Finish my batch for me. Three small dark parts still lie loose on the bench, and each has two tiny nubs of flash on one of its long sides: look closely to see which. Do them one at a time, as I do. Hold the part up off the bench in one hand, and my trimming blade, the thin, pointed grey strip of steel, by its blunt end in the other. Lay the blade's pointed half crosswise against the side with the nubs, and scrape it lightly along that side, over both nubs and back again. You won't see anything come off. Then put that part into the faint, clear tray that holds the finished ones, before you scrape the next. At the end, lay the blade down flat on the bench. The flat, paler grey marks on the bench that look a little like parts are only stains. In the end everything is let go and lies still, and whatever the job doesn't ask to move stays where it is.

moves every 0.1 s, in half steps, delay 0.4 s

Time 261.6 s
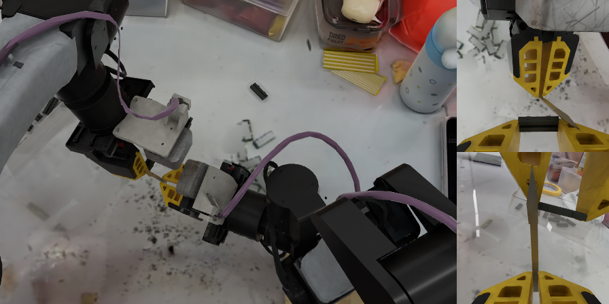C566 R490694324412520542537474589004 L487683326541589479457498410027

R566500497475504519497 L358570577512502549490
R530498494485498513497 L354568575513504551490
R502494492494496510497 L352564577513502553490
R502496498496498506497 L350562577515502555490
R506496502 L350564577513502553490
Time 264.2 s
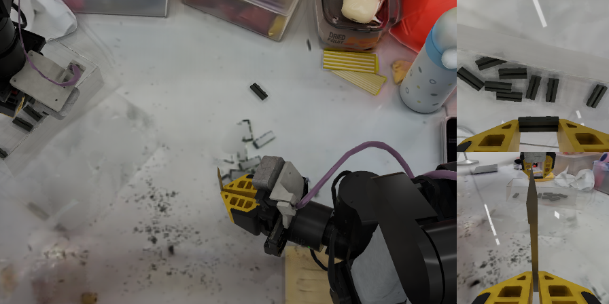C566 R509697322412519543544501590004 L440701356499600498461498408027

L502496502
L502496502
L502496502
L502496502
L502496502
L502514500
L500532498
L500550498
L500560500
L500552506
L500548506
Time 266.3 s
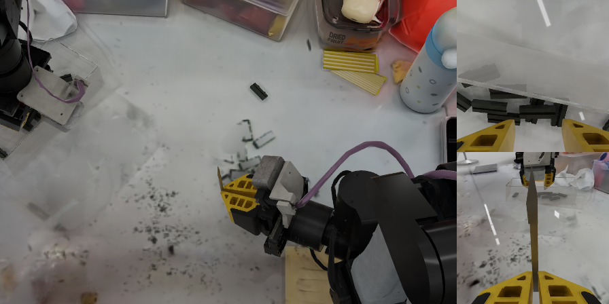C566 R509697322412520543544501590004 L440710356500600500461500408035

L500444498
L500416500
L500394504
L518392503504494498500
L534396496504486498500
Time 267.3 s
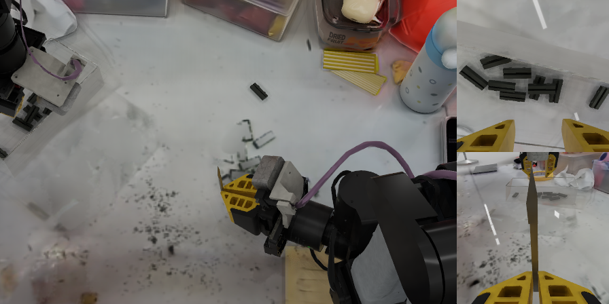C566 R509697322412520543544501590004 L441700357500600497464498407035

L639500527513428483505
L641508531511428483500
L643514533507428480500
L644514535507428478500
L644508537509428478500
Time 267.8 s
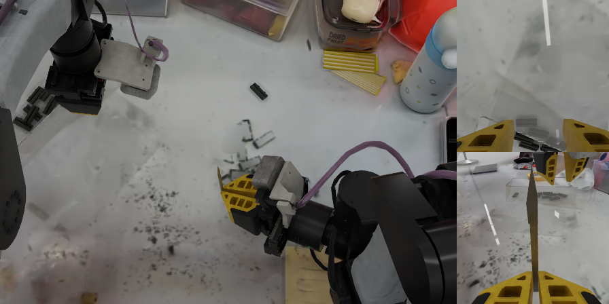C566 R509697322412520543544501590004 L468699358506600502491502400038

L644506535507428476505
L646504537507428474505
L646510535505430474500
L645512533505430474500
L601504527505448480500
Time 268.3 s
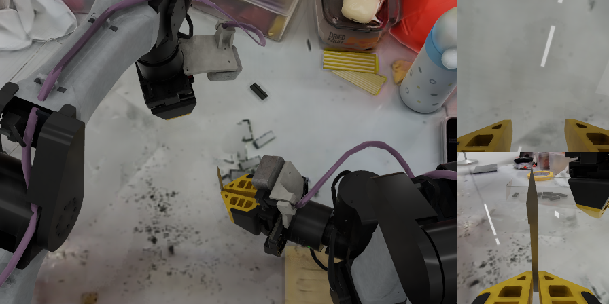C566 R509697322412520543544501590004 L495704360513599506529502404040

L555494519505464486500
L521484517504478492500
L507478524508486494500
L507478522508490494500
L507484518508494496500
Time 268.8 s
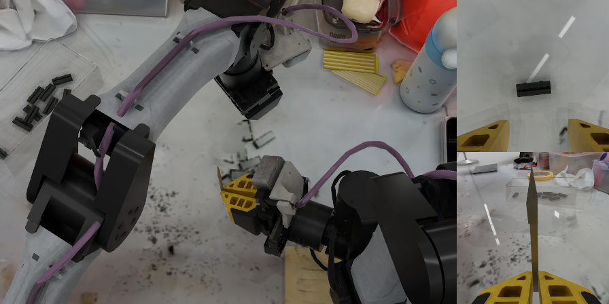C566 R509697322412520543544501590004 L521710363520597512559498419044

L507486516508496496500
L505486514506498498500
L503490510
L500494506
L496506498
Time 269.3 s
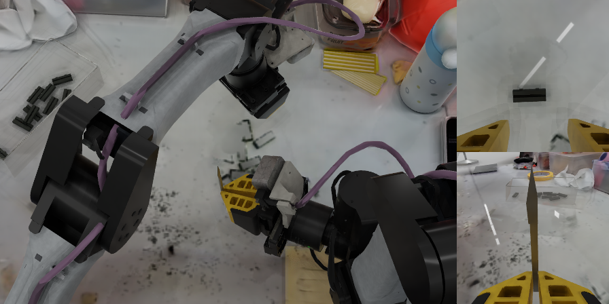C566 R509697322412520543544501590004 L522709364521597514564497423044

L494512494
L494512494
L494512494
L496508496
L498504496
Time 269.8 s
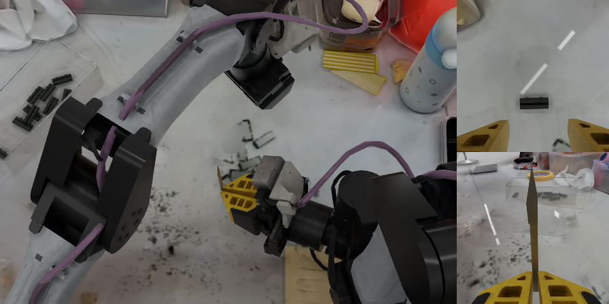C566 R509697322412520543544501590004 L524706366524596517565498424044

hold
hold
hold
hold
hold
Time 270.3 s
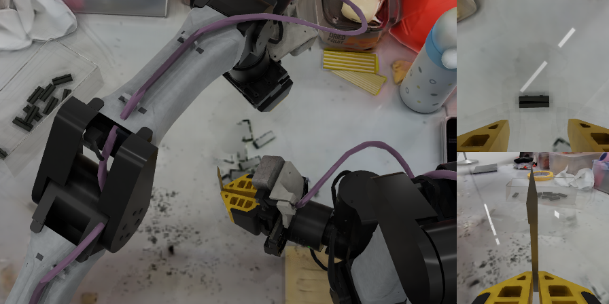C566 R509697322412520543544501590004 L523707366522596516565498424044

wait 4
L502508506
L503516510
L505522512
L505516514
L507504518506500496500
L511496521508500494500
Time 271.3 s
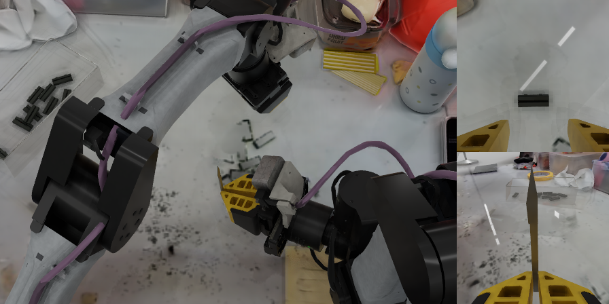C566 R509697322412520543544501590004 L523708365522596515565497424044

L511492521508500494500
L509500516506500496500
L507506514506498498500
L507506514
L505504512
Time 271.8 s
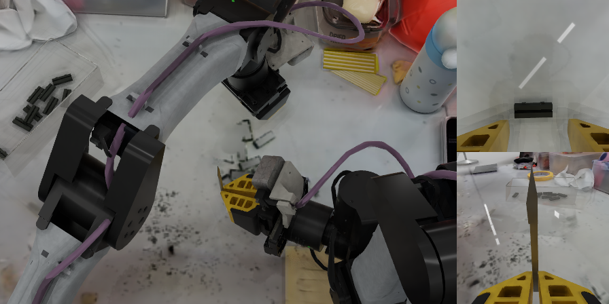C566 R509697322412520543544501590004 L523713365521597514565497424044

L505500510
L506500508
L506500506
L506500506
L504500506
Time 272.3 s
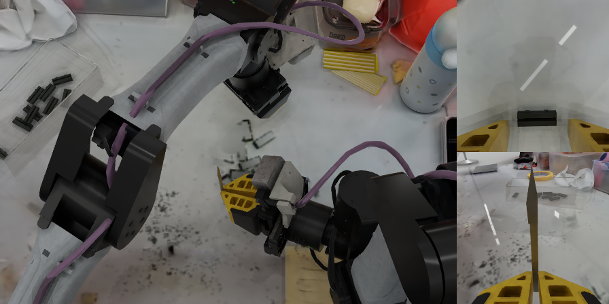C566 R509697322412520543544501590004 L523714367521597515565498424044

L504498504
L504496504
L504496502
L502496502
L502496502
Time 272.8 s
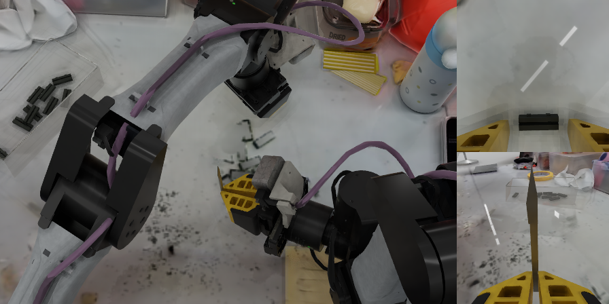C566 R509697322412520543544501590004 L524714367521596516565498424044

L502496502
L502496502
hold
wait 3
L500500498500502500460
L500500498500502500460
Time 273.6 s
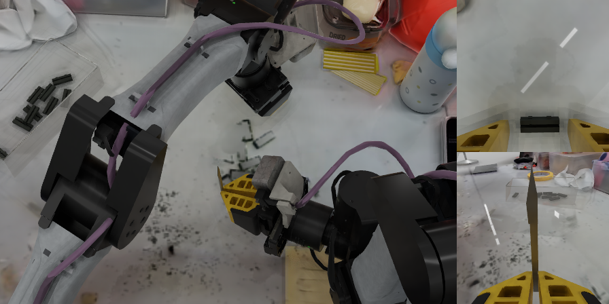C566 R509697322412520543544501590004 L524714368522596517565498424044

L500500498500502500473
L500500500500500500473
L500500500500500500473
L483466481496514496490
L466432464494526494490
L439416435493548488490
L424400418491564478490
L420394412496578468490
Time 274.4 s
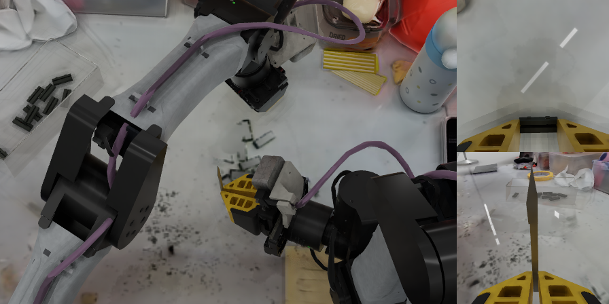C566 R509697322412520543544501590004 L524714368522596517565498424027

L428398410500584460490
L433412401502588456490
L435420391502590452490
R454492500518498493497 L436418389505590448490
R408484497537494484497 L434414387507588444490
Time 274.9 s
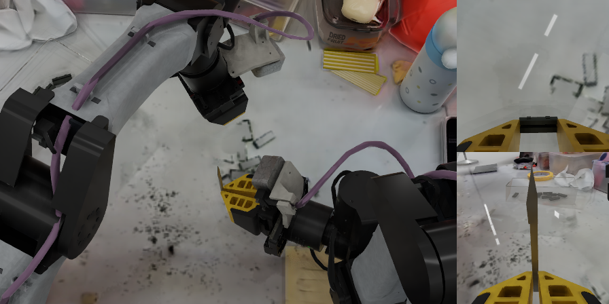C566 R509697322412520543544501590004 L509703356531595503541489410027

R385478508541494482497 L432412380511586440490
R396476529535500486497 L432410374511584436490
R446488539521510489497 L461428400507562448490
R483502529506512492497 L490446429504540462490
R501514510498510494497 L511460450499522474490
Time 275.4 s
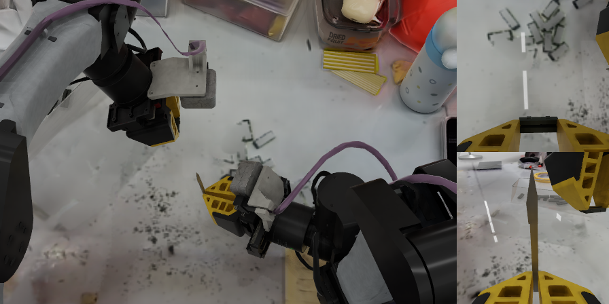C566 R500696321410519540539492592003 L492692341550585485491487401027

R502512502496504496497 L516466461497512482490
R500510500 L514468467495506486490
R498508498 L513470471495502488490
R498506498 L511474475494500492490
R498504496 L507482484494500494490
